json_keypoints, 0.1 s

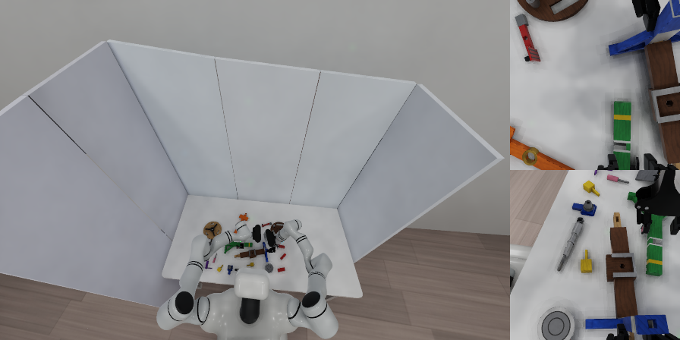R 346 -92 70, -7 38 -92, 98 18 0, 24. L 379 72 67, 12 8 -99, -99 1 -12, 37. Camera -51 -41 1334, 63 2 -77, 2 -100 -2
{"right": {"points": [354.2, -138.2, 180.9, 323.9, -96.0, 70.5, 367.2, -88.3, 70.4]}, "left": {"points": [364.9, 63.1, 186.3, 351.3, 72.7, 64.1, 407.5, 71.9, 70.9]}}

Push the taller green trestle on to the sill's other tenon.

{"right": {"points": [354.2, -138.2, 180.9, 335.5, -93.9, 70.4, 355.2, -90.4, 70.3]}, "left": {"points": [365.9, 57.7, 180.4, 351.9, 68.7, 58.3, 408.5, 67.4, 65.0]}}
